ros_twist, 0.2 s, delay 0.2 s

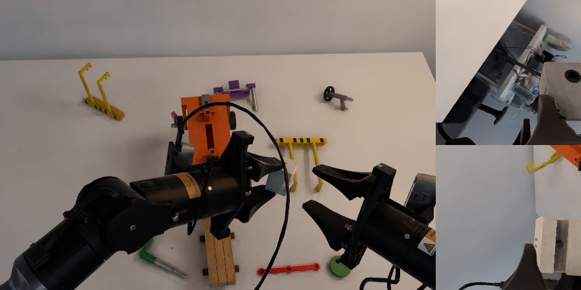R 242 -116 338, 71 64 -30, -49 15 -86, 50. L 262 -51 340, 40 -78 -47, 54 -21 81, 36. Camera 15 26 813, 54 -2 -84, -3 -100 0

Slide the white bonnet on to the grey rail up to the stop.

right_twist: {linear: {x: 0.032, y: -0.007, z: -0.107}, angular: {x: -0.38, y: -0.51, z: -0.08}}
right_gripper: {position: 0.051}
left_twist: {linear: {x: 0.114, y: 0.025, z: -0.059}, angular: {x: 0.54, y: -0.36, z: -0.06}}
left_gripper: {position: 0.000}
